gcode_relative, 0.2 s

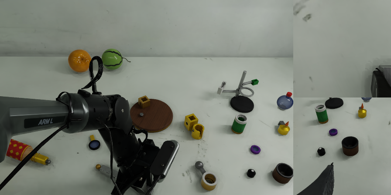R 170 -315 121, 91 -8 -40, -12 -99 -9, 100. L 286 21 14, -15 -31 -94, -89 45 0, 14. Camera 18 28 527, 74 -2 -67, -1 -100 1

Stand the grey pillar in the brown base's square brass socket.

T2 G91 G1 X0.8 Y-0.6 Z0.0 A-0.3 B-0.6 C-0.2 S0.0
